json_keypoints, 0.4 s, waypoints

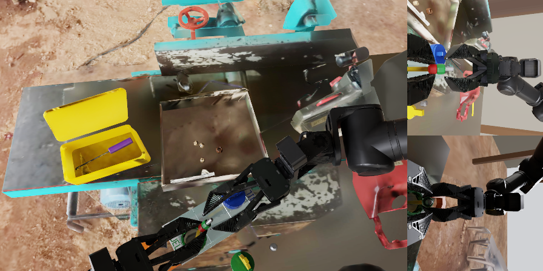R 292 -47 146, -2 96 -28, 100 2 0, 29. L 289 -23 126, 3 -98 -18, -100 -3 0, 15. Camera 173 34 757, 42 -23 -88, -48 -88 0
{"right": {"points": [294.4, -162.2, 180.3, 267.2, -47.8, 146.3, 316.1, -46.6, 146.2]}, "left": {"points": [285.9, 95.4, 147.1, 271.9, -23.2, 125.7, 307.0, -22.1, 125.9]}}

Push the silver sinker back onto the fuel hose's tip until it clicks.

{"right": {"points": [293.6, -174.6, 187.1, 265.9, -60.2, 152.9, 315.8, -59.0, 152.8]}, "left": {"points": [285.9, 95.5, 146.7, 279.5, -22.9, 125.6, 299.5, -22.3, 125.7]}}
